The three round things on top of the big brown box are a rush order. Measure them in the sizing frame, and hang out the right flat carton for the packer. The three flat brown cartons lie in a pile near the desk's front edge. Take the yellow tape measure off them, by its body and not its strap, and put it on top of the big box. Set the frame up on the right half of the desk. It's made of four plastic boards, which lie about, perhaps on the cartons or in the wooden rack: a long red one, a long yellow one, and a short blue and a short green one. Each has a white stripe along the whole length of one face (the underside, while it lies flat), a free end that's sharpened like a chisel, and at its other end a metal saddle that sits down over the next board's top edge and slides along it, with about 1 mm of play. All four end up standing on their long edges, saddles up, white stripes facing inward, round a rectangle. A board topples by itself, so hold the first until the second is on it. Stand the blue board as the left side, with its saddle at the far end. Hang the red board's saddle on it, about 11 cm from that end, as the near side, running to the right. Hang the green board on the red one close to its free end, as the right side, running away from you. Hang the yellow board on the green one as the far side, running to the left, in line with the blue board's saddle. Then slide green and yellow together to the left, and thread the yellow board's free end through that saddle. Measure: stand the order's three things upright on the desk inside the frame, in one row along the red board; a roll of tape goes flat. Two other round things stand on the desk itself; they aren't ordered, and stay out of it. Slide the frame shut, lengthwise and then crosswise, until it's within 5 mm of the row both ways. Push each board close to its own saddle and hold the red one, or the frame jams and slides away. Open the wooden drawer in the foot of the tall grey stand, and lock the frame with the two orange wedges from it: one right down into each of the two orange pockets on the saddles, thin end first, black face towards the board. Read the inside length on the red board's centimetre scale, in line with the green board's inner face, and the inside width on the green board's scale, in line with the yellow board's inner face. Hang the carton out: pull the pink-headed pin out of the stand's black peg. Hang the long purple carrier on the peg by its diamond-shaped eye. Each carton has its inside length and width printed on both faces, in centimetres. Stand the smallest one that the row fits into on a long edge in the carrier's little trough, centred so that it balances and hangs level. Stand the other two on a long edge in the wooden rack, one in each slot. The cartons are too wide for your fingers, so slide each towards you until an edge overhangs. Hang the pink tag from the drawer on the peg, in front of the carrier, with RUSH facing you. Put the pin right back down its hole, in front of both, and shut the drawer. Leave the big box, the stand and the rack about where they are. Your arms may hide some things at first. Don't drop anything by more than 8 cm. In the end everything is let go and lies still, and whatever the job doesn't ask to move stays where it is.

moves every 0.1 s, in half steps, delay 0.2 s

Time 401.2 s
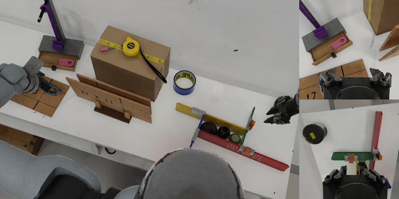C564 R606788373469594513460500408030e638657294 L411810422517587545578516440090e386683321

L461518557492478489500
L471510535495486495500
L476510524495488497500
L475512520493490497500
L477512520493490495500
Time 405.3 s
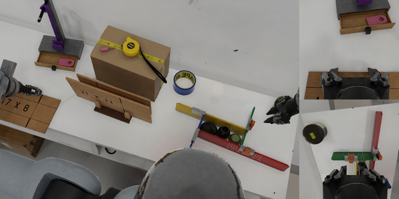C564 R606788373469594513460500408030e638657294 L386823423511589544595503470071e386701318

L511504490532510509475
L507500491530510509486
L507496491530508511500
L502494489533508513500
L505498481531508513500
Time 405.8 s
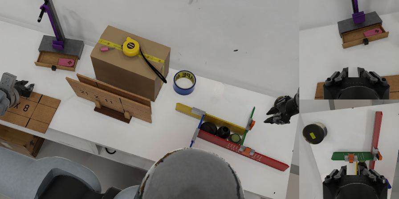C564 R606788373469594513460500408030e638657294 L386817426508572569592521467025e384690318

L502500475531508515500
L504498465529508516500
L503496457529506518500
L503494443528508520500
L503494431526508520500
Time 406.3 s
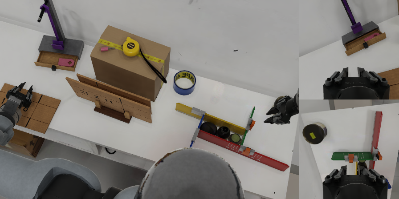C564 R606788373469594513460500408030e638657294 L385813422505549587584545470025e384693315

L500494423520506521500
L502494423514506522500
L503494435511506518500
L501498433509506517500
L498498425509506521500
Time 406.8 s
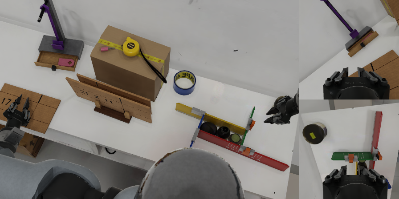C564 R606788373469594513460500408030e638657294 L385809406503531595571566477025e383697311

L496500428508504521500e493510471
L500504427508504525500e494518461
L499502429511506529500
L500506449505504519500
L497514456506502523500
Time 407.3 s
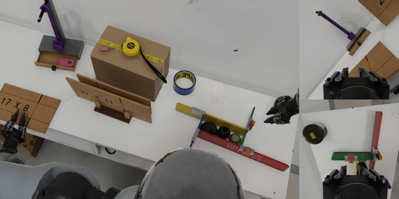C564 R606788373469594513460500408030e638657294 L385808389503522598555581480025e382701305

L502516453511504531500
L503534447511502533500e507568420
L502536461514502534500e517576416
L495536472513498532500
L497534482513498528500
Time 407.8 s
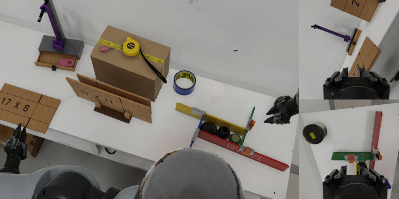C564 R606788373469594513460500408030e638657294 L387813376502514599532594486025e383711293

L500528490510500523500
L497518492504500513500e518536463
L497514494504500512500e518530461
L493514493506498511500
L497518492504498512500
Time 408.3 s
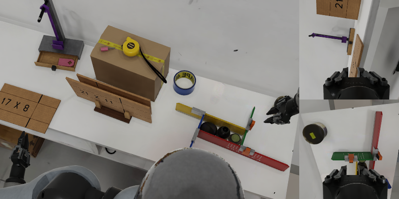C564 R606788373469594513460500408030e638657294 L388820373501505600513599495025e388725282

L500512498504500510500
L501512496503500508500e520526474
L501514494504500510500e523528468
L495514493504498510500
L493510497503498508500
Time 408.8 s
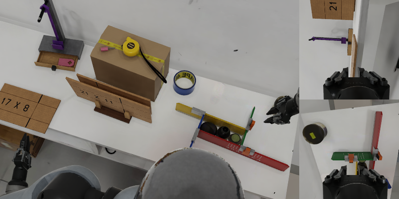C564 R606788373469594513460500408030e638657294 L389823372501502600505600498025e393732277

L498504500
hold
hold
hold
hold
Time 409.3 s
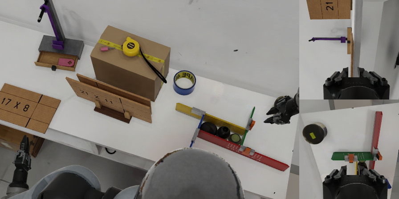C564 R606788373469594513460500408030e638657294 L388825371499500600501600500025e396736275

L503500520
L504498536498502500500
L505496542
L501496532e503502495
L502498524e506508489
L497498517
L498500514
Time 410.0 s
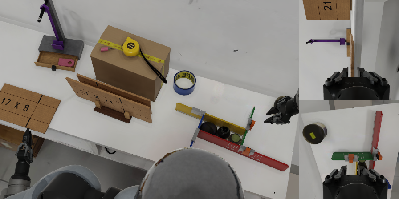C564 R606788373469594513460500408030e638657294 L390824378501501600501600499025e396737277

L499500516
L499500516
L498498512
L498498512e505504491
L498498512e506506489
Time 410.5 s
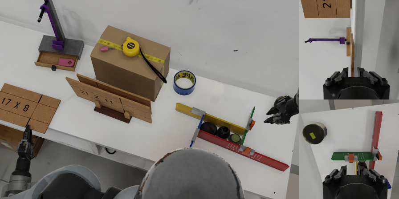C564 R606788373469594513460500408030e638657294 L389825382500501600501600499025e397738277

L495500505
L496502499
L498502498498500500475
L498502500498500500475
L498500500500500500485
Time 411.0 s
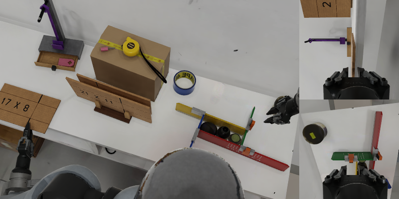C564 R606788373469594513460500408030e638657294 L389824384500500600501600500020e397739276

L498500500500500500494
L498500500500500500494
L500500500500500500494
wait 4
L503454508494498501494
L507408515486498502494
L524394537476500504494
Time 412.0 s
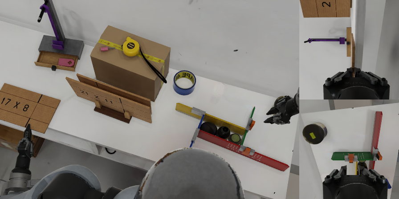C564 R606788373469594513460500408030e638657294 L389823383500502600500600498007e396735277

L545412549468500503494
L554428556464500504494
L554438560462500504494
L554452560464500504494e488390563
L556460558468502505494e496434511
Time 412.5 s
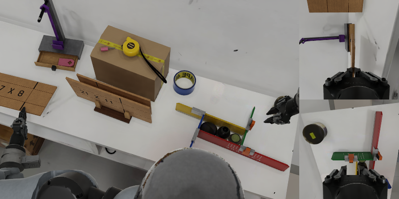C564 R606788373469594513460500408030e638657294 L390803394494528596493596472007e380700286

L535468543478500504494
L530464546478500504494
L528468550471498507494e500496486
L530462550479498506494e500510488
L533456555477498506494
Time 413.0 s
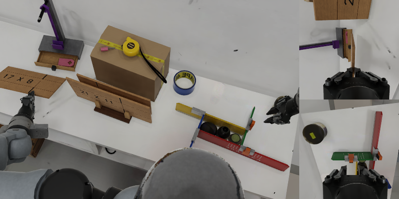C564 R606788373469594513460500408030e638657294 L398796406491553584489583446007e378685292

L530458560467498507494
L541440576467502507494e509510565
L534446569465500510494e513512581
L525450569467498509494
L528452570469498509494
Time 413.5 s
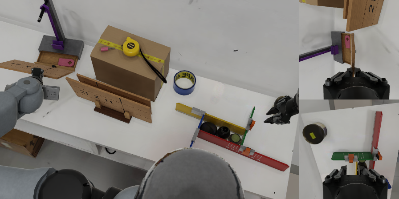C564 R606788373469594513460500408030e638657294 L406787419485575565484563424007e380686300

L512470547479498506494
L512472549479498506494
L512476549467498507494
L519470554481500505494
L506474550481496505494
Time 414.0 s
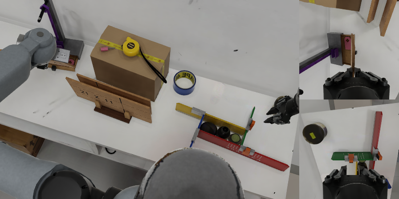C564 R606788373469594513460500408030e638657294 L412779431479589541482538409007e387684323

L507484545467496507494
L517476552481500505494
L506480552487496504494
L503492542481496505494
L516488548487500504494
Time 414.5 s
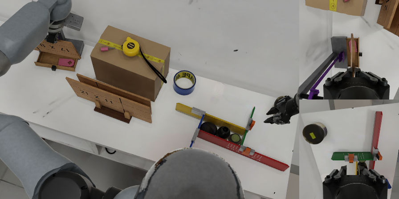C564 R606788373469594513460500408030e638657294 L417773444475594523480518404007e403680346

L502494538492496503494e558484543
L499500529e546486533
L505496532
L501496518
L500502512
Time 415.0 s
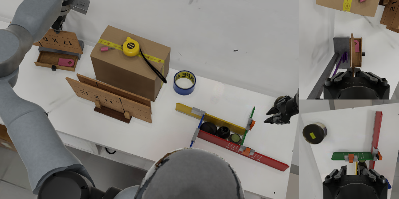C564 R606788373469594513460500408030e638657294 L420772453472595515481509402007e417677358

L504502513
L509502515
L506500513e522490513
L506502511e522490513
L502498514
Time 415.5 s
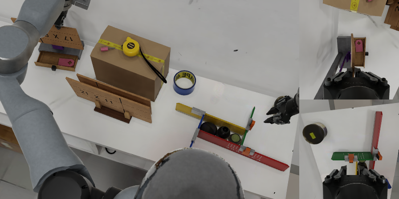C564 R606788373469594513460500408030e638657294 L421772457472595514481509402007e422678361

L504498513
L503502508
hold
hold
L504502499
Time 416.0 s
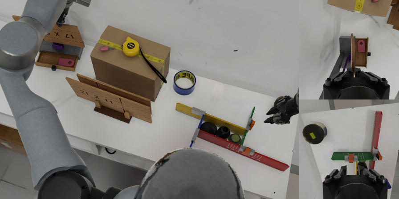C564 R606788373469594513460500408030e638657294 L421771459472595515481510402007e426677363

L504502499
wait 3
L507502503
L507502505498500500494
L507502507498498500494
L505502507
L501506504498498500494
L498510502496498501494e526500512
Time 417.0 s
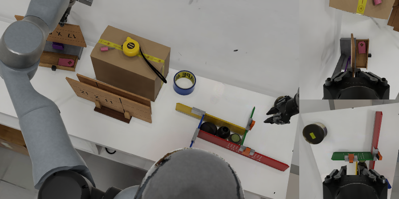C564 R606788373469594513460500408030e638657294 L423772460472595514482509402007e429678365

L496512503e526500512
L491508506498500502494
L492508503496500503494
L496512503494498503494
L499512504494498501494
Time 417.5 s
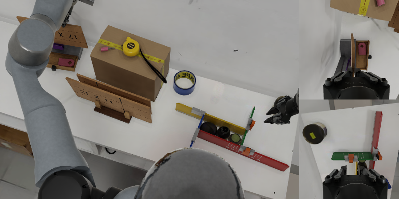C564 R606788373469594513460500408030e638657294 L424775461472595511482506402007e434679367

L494506503
L490504504
L494508501498500500494
L498510500e521502507
L498508500e521500507
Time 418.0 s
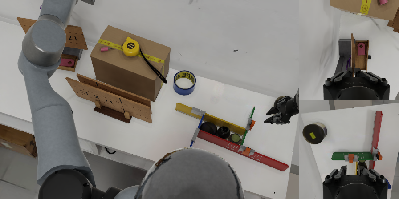C564 R606788373469594513460500408030e638657294 L424777462471595508482503402007e439682369

L490504504
L494504503
L498508502498500502494e519514505
L498510502e523518506
L496508501
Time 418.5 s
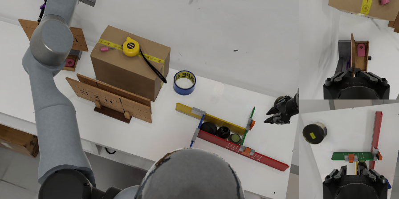C564 R606788373469594513460500408030e638657294 L424779462471596507482502402007e442683370

L492502499
L494500499
L494500499
L494500499
L494500499
L494500499
L494500499
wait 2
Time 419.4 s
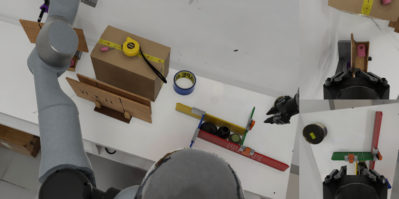C564 R606788373469594513460500408030e638657294 L424781462471595507482501402007e445685371

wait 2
L498500500
L494498501
L494500501
L496502501
L500500500500500500534
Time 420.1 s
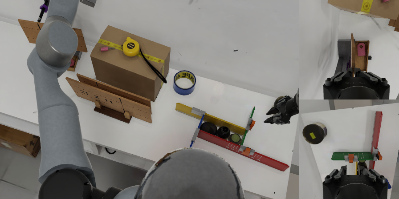C564 R606788373469594513460500408030e638657294 L423781462471595507482501402007e445685371

L502502500498500500534
L504502499498500498528e511504502
L504500501500500498510
L498496502
L502496502
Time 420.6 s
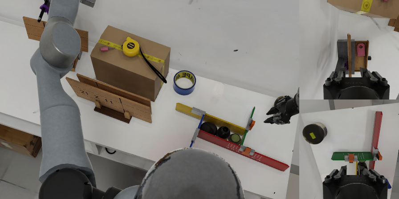C564 R606788373469594513460500408030e638657294 L422781462471596506482500402039e446687371

L502496502
L502496502
hold
hold
L512464500
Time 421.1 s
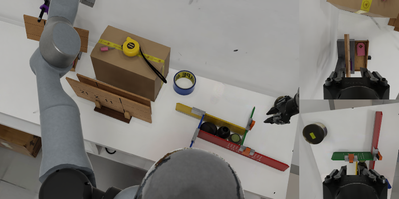C564 R606788373469594513460500408030e638657294 L422781462471596506482500402039e445685371

L522428496
L511446470496500501500
L496486440490502504500
L485510421487502504500
L497534446492506501500
L502560465498508498500e476492490
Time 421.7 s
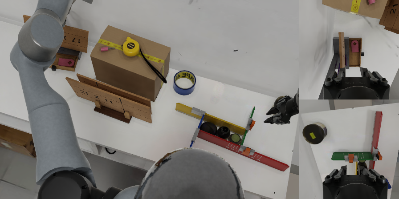C564 R606788373469594513460500408030e638657294 L421772455469595503483497401039e437675368

L499572472500506500500e483500493
L494570477502504500500
L497572484502506498500
L497576484502506500500
L501574494504504499500
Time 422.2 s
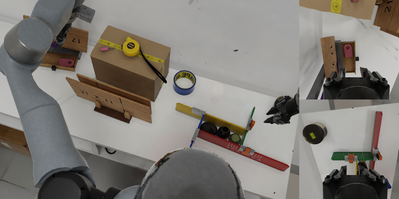C564 R606788373469594513460500408030e638657294 L420786448469595504479497402039e431674365

L504574499504502497500
L502566502504500497500
L503542504
L505532505504500499500
L506532509
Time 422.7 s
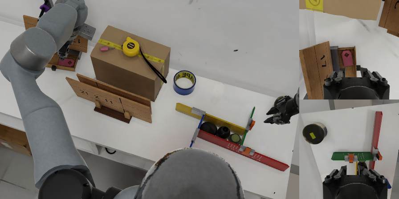C564 R606788373469594513460500408030e638657294 L419804447471595508477501403039e431683366

L505534505e522516509
L505528507502500498500e522512509
L499518508
L496516503
L502514502
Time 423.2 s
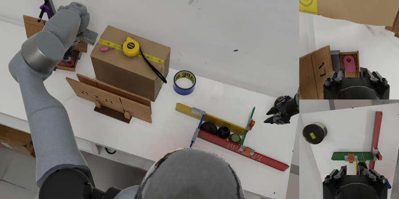C564 R606788373469594513460500408030e638657294 L421811448472595510477503403039e434687367

L505514503502500500500
L505512503
L507512503
L507510503e515500506
L507506503e513494504
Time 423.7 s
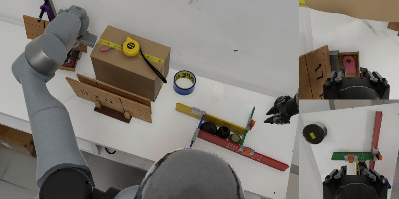C564 R606788373469594513460500408030e638657294 L420815448471595510477504403039e436689368

hold
L501496504
L505498503
L505500503
L504500501
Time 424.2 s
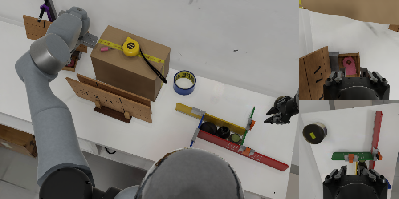C564 R606788373469594513460500408030e638657294 L420816449471595510477504403039e438690368

L504500501
L504500499
L504500499
L504500501
hold
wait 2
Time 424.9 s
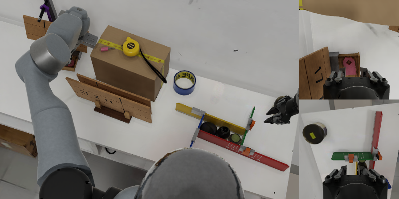C564 R606788373469594513460500408030e638657294 L420816449471595511477504403039e438690368

L504500499
hold
hold
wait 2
L503458493498500500486
L506418487496500501486
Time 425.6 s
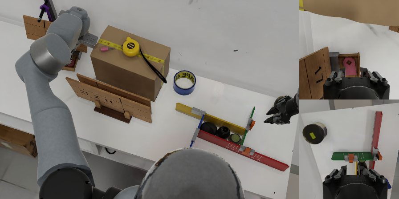C564 R606788373469594513460500408030e638657294 L420816449472595511477504403039e437688368

L513398490496500503490
L518406485495500505500
L529408493499496508500
L533406503504494512500
L547412513507494515500
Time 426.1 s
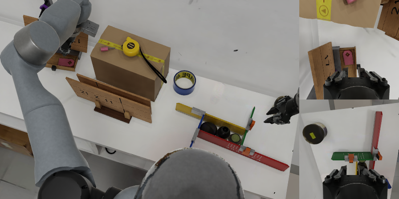C564 R606788373469594513460500408030e638657294 L423795447468594508478501402026e435675367

L550414518507492517500
L541444530506494513500
L527472538507498507500
L514488534505496503500
L509492521
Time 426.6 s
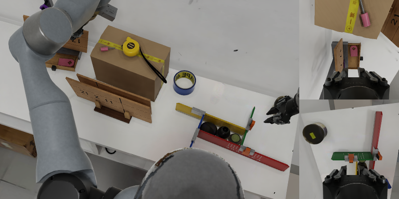C564 R606788373469594513460500408030e638657294 L433776452457590511483504401026e443665368

L509496521
L505504519
L505506519502500500500
L505502517
L504502513
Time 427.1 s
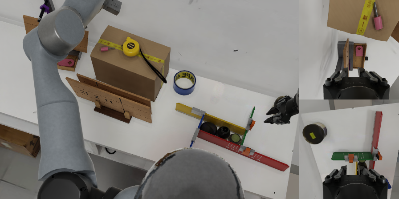C564 R606788373469594513460500408030e638657294 L435775457456589512485505401026e449669370

L506502511
L504502512
L504502513502500500500
L504504510
L503502504
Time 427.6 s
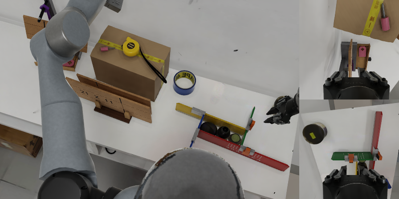C564 R606788373469594513460500408030e638657294 L436776461456589513485507401026e452672371

hold
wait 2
L496516503
L491526506498500498500
L488526504
L489516506
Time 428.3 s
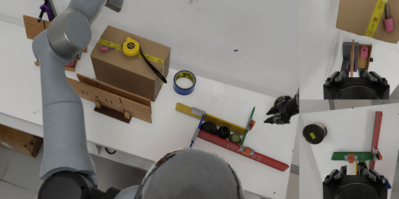C564 R606788373469594513460500408030e638657294 L437776462456589514485507401026e452673371

L493514505498498500500
L494516503
L492514503
L492510503
L494510503
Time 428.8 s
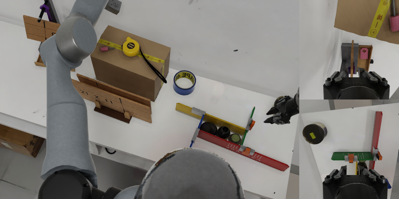C564 R606788373469594513460500408030e638657294 L434782463456589511485505401026e455680372

L496510503
L494510503
L496508501
hold
L500502500498500498474
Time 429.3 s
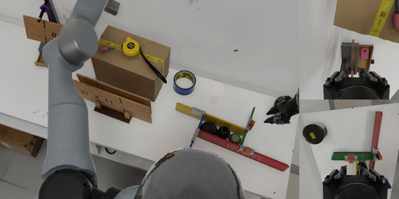C564 R606788373469594513460500408030e638657294 L433784463456589511485505401026e455683372

L500502500498500498474
L500500500500500500483e506496501
L500500500500500500494e504492501
L500500498500502502494
L498500498500500502494
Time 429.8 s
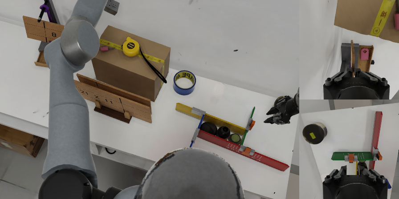C564 R606788373469594513460500408030e638657294 L433785464457590511485505401007e456683373

hold
L496498501
hold
hold
hold
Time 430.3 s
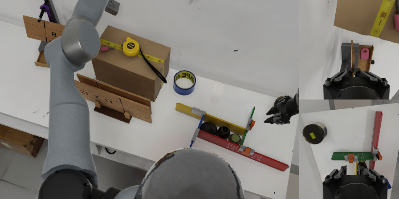C564 R606788373469594513460500408030e638657294 L433785464457589511485505401007e456683373

L493496497497502494494
L489492496496502488494
L483488497498500486494
L485488496498500486494
L489486496498502486494
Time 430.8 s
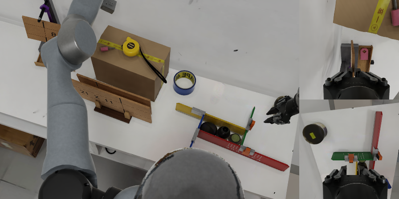C564 R606788373469594513460500408030e638657294 L432784463461592510484504401007e454682372

L487486496498502486494
L488486498498500486494
L488486498498500486494
L488490502499500492494
L492494501
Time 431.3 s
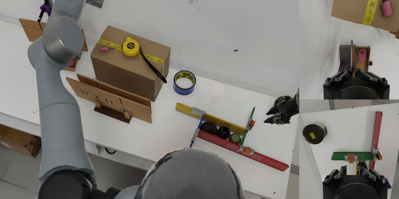C564 R606788373469594513460500408030e638657294 L429781462473596508483503401007e448679371

hold
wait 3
L502502500
L502504502
L505506503
L503506504
